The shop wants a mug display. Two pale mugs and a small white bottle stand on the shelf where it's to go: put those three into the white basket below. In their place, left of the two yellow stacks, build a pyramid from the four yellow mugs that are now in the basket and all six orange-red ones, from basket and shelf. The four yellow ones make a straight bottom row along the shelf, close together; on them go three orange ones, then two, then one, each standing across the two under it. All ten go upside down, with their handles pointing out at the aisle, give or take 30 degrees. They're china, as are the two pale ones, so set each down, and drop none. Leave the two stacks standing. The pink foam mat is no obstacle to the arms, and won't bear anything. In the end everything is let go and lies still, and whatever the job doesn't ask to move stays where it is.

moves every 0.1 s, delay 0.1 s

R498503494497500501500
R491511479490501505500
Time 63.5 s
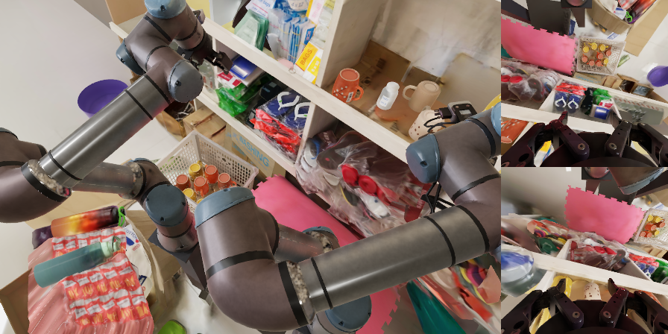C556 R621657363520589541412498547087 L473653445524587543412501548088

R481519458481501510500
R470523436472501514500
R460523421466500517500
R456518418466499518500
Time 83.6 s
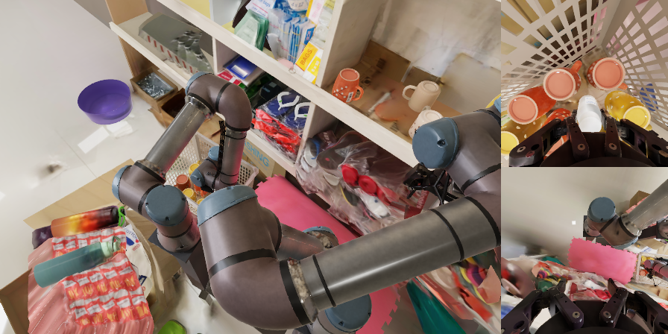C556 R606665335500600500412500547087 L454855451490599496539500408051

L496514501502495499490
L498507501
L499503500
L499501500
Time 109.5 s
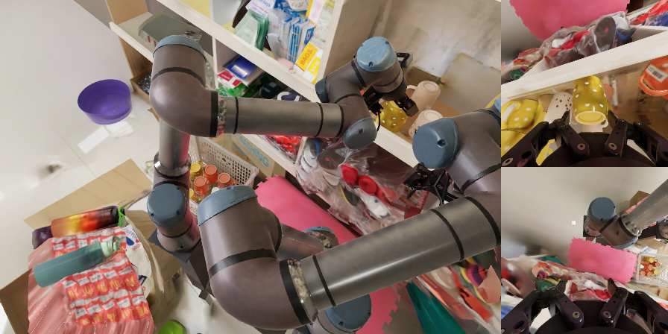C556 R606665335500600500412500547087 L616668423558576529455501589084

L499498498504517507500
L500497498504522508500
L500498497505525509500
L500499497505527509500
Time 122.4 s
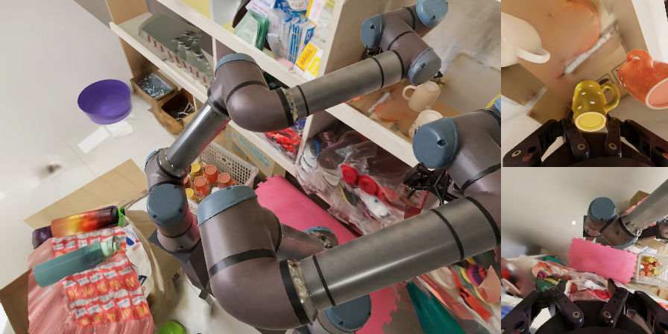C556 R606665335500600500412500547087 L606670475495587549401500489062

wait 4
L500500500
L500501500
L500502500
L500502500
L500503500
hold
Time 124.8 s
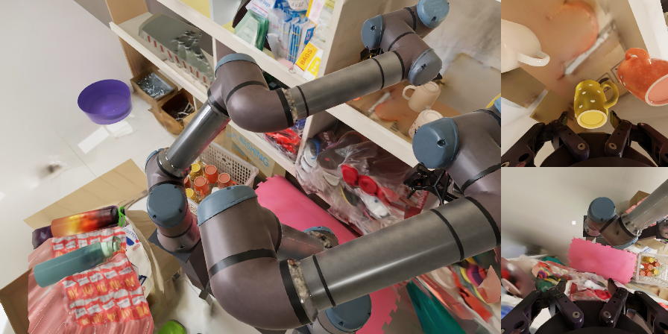C556 R606665335500600500412500547087 L608668474497586551400498496088

L513479492506529504500
L514480491506530504500
L514480491507530504500
L511485493505523503500
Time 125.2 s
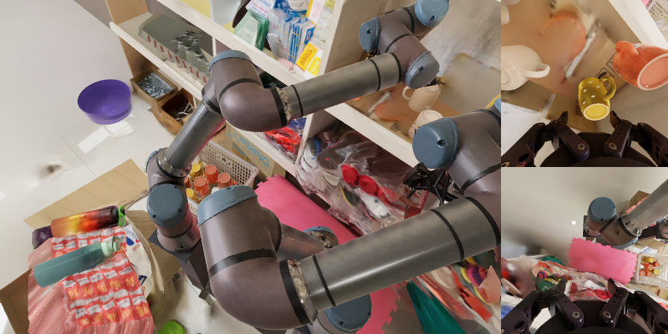C556 R606665335500600500412500547087 L611663472506584554402495519088

L507489495504515502500
L504493497502509501500
L502496498501504500500
L500497499
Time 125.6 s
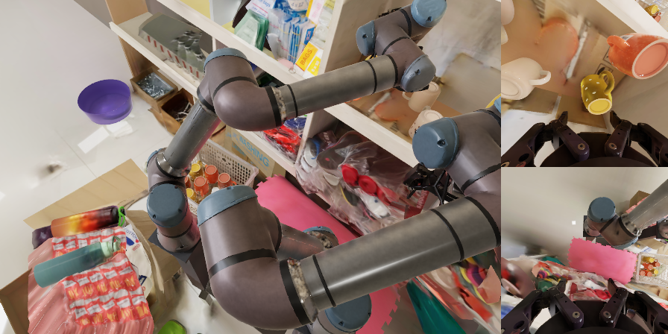C556 R606665335500600500412500547087 L613661471512582555406492534088

L500498499
hold
hold
hold
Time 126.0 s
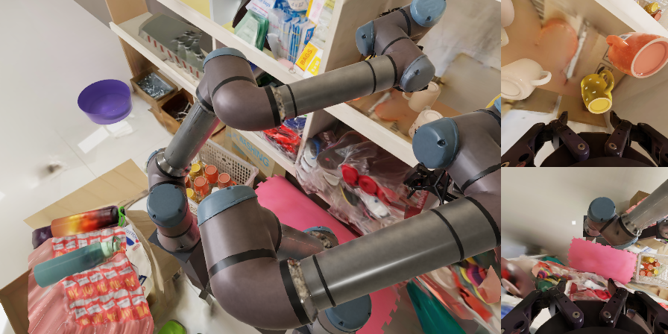C556 R606665335500600500412500547087 L613660471513582556407492535088

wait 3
L502501499499502501500
L508503494498506502500
L517505487495513503500
L528508479493521505500
L539510470491530506500
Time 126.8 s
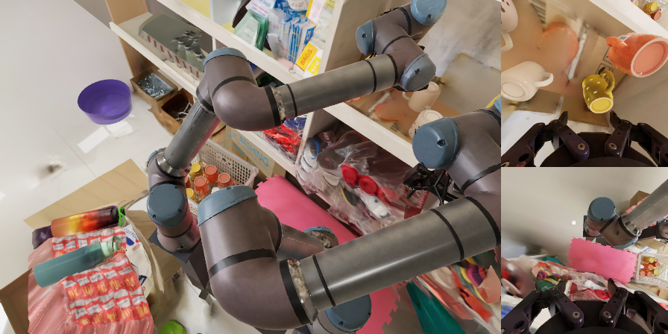C556 R606665335500600500412500547087 L615660469515583553408492539088

L546510462489537506500
L552509456489543506500
L554508451489546504500
L553505449490547502500
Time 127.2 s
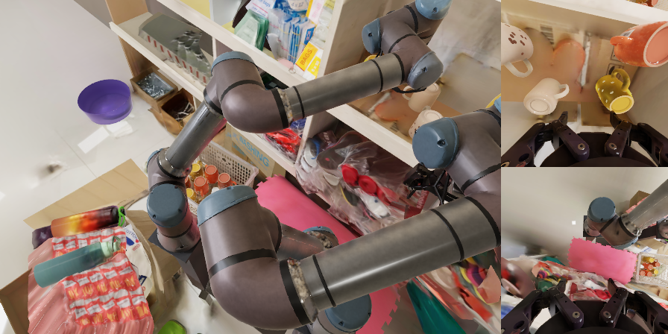C556 R606665335500600500412500547087 L625662461524588540424492564088

L550503450492546501500
L544501453494543499500
L536500460495537498500
L527500470497528498500
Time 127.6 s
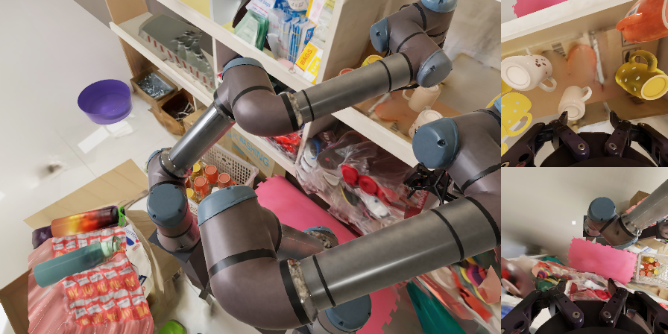C556 R606665335500600500412500547087 L637662449536591522453497588088

L517500480498518499500
L510501489499510499500
L505502494499505500500
L503502497
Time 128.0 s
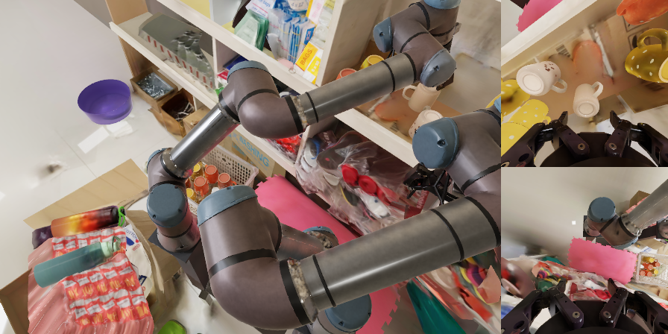C556 R606665335500600500412500547087 L642662444540591513469500595088

L502502499
L501502500
L501502500
L501502501
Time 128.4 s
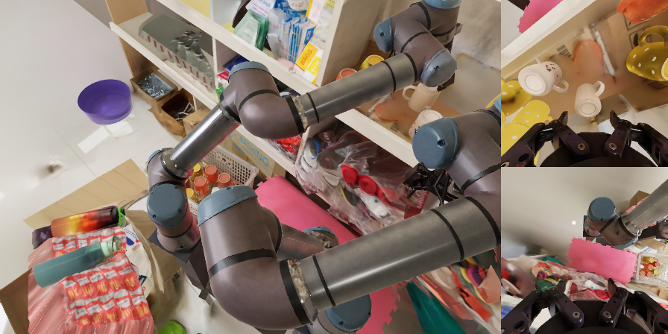C556 R606665335500600500412500547087 L643662443540591512471500596088

hold
hold
hold
hold
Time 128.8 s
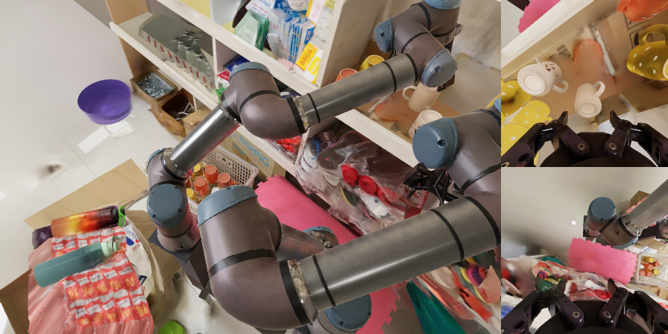C556 R606665335500600500412500547087 L643663443540591512471500596088

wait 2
L503512501
L509535503
L512547503
L510541503
L507529502
L504516501
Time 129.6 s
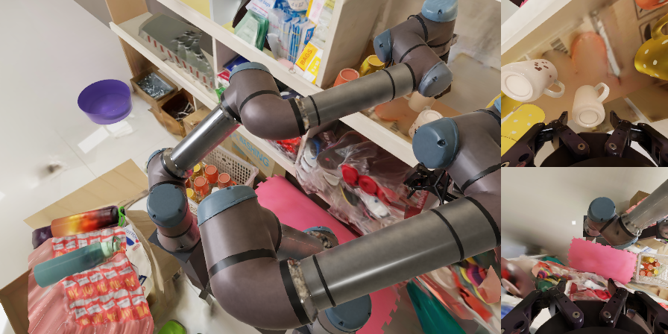C556 R606665335500600500412500547087 L645671444540591512471500596088

L502507500
L501503500
hold
hold
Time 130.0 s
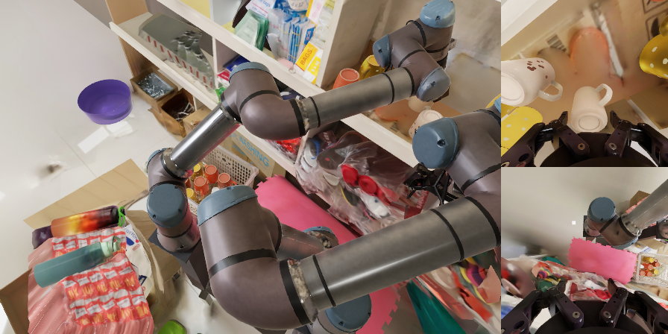C556 R606665335500600500412500547087 L646674444540591512471500596088

hold
hold
hold
L500499500500500500460
L500499500500500500460
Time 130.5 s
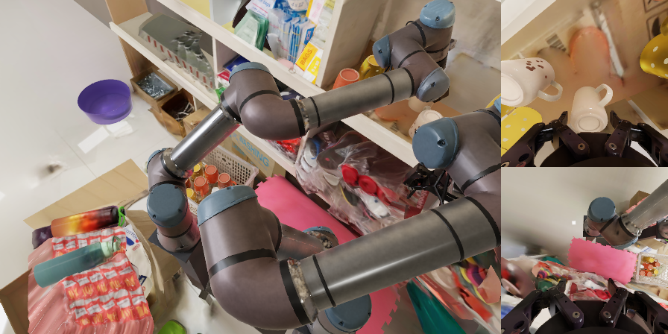C556 R606665335500600500412500547087 L646675444540591512471500596088

L499499500500500500460
hold
L499499500500500500460
L500499500500500500460
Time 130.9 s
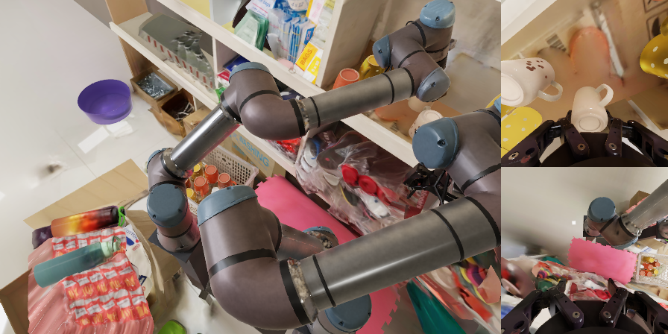C556 R606665335500600500412500547087 L646675444540591512471500596068

L499491499500502498460
L499484498500503496460
L497475495499507491490
L496469493499509486490
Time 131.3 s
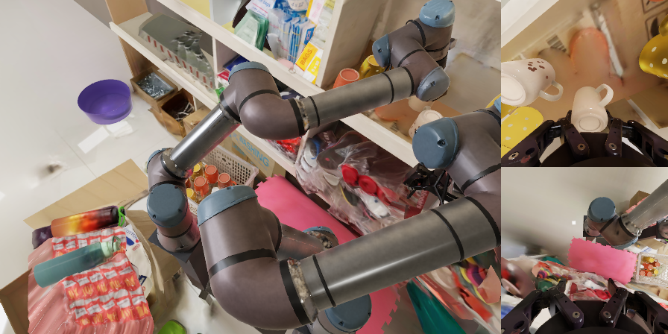C556 R606665335500600500412500547087 L646673444541590511472501596068

L494468491499511482490
L492469489500512479490
L491471490500511478490
L491472491501510478490
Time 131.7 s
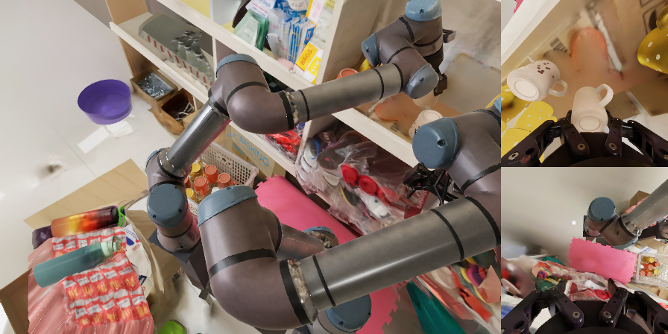C556 R606665335500600500412500547087 L645666442554584507481505598068

L493479493501508483490
L495485495501505488490
L497491497501503493490
L498495499500501496490
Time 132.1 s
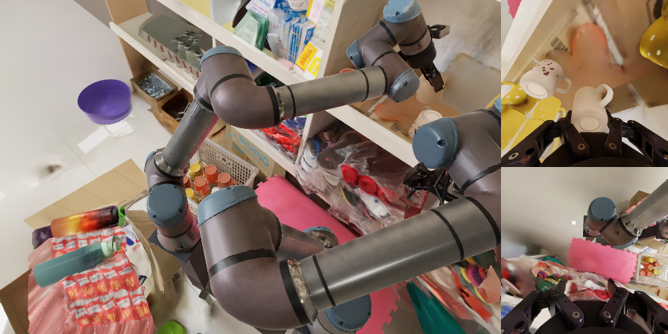C556 R606665335500600500412500547087 L643661440566575503488506599068

L499497500
hold
hold
hold
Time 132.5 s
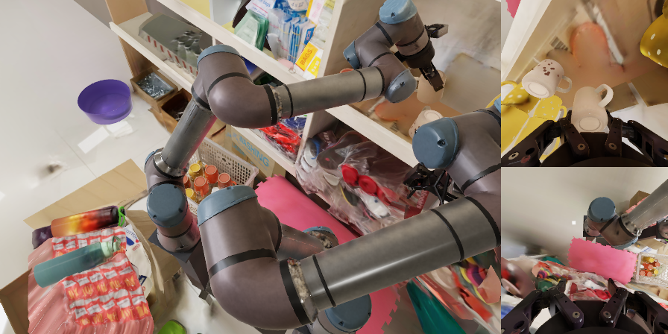C556 R606665335500600500412500547087 L643660440568574503489506599068

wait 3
L497500499501501501490
L489496498
L476491495502503501490
L460486492503504501490
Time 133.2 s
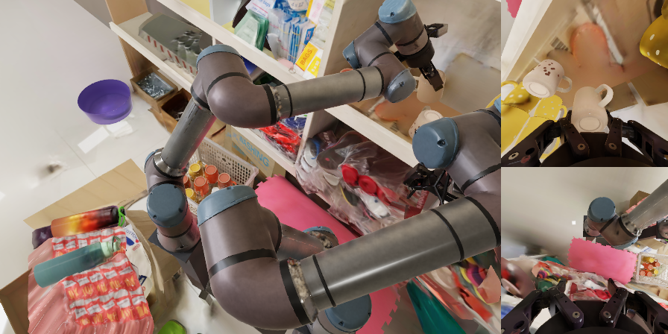C556 R606665335500600500412500547087 L643660440568573503489506599068

L442482489504505502490
L424480485505506502490
L407480481506508502490
L392483477507509503490
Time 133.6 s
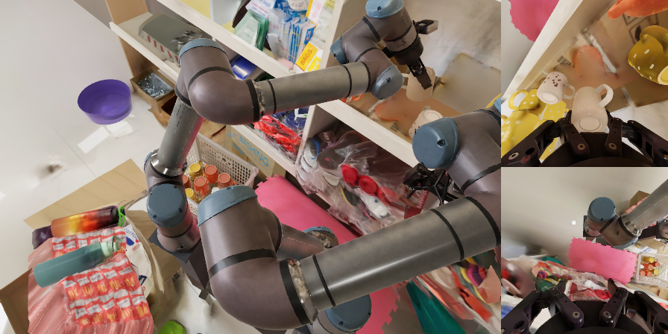C556 R606665335500600500412500547087 L629655437567574502493503600068

L378489473508510503490
L367498469508511503490
L395502475507508502490
L390510472507509502490
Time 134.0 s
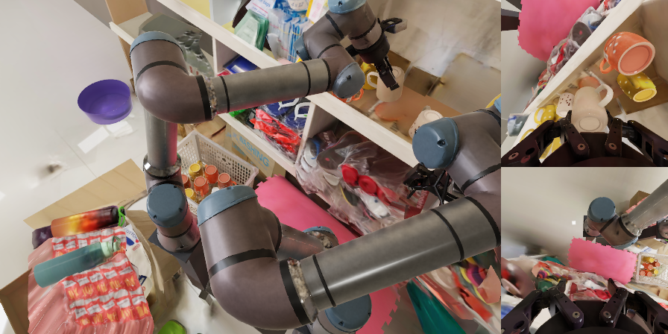C556 R606665335500600500412500547087 L606652432565576502500498600068

L385520469507509503490
L373530465508510503490
L398527472506508503490
L394536470506509502490
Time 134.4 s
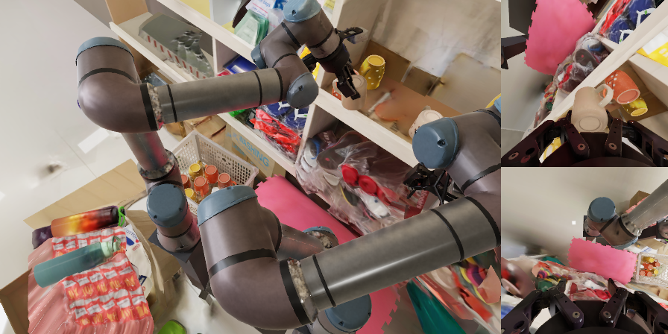C556 R606665335500600500412500547087 L574655423564577502508491599068

L394545469506509502490
L389555466506509502490
L413546473505507502490
L416551473505507502490
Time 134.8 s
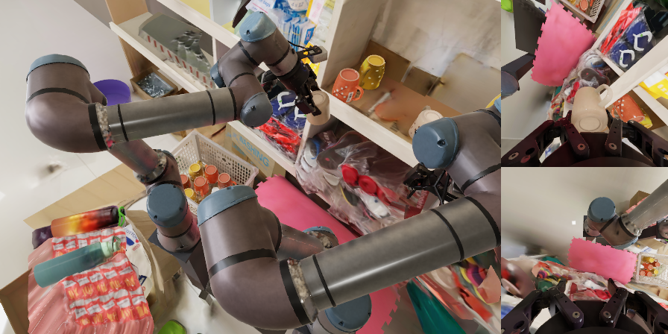C556 R606665335500600500412500547087 L549664415562578501516486598068

L421554474505507502490
L424557475505507502490
L430556477505507502490
L442550481504506502490
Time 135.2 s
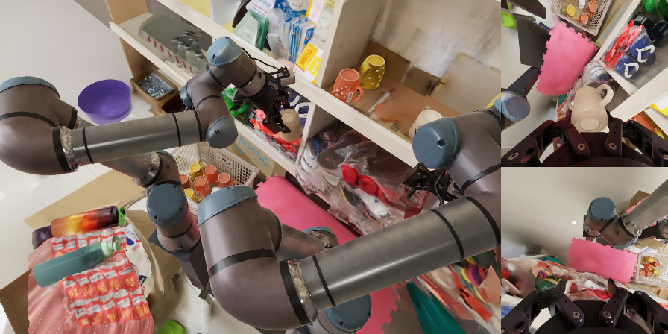C556 R606665335500600500412500547087 L529676409561579501522483596068

L457539486503505501490
L473526491502503501490
L484516494
L492509497
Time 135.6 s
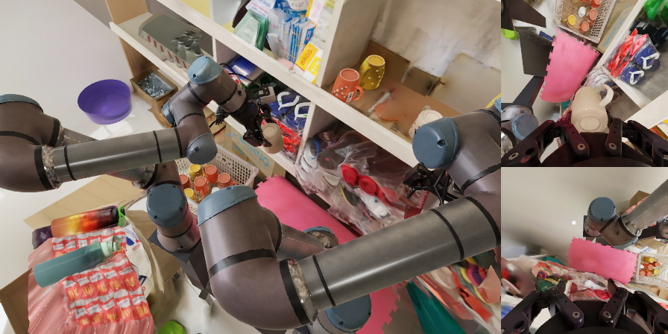C556 R606665335500600500412500547087 L517686405560580500526480595068

L496505498
L498503499
hold
hold
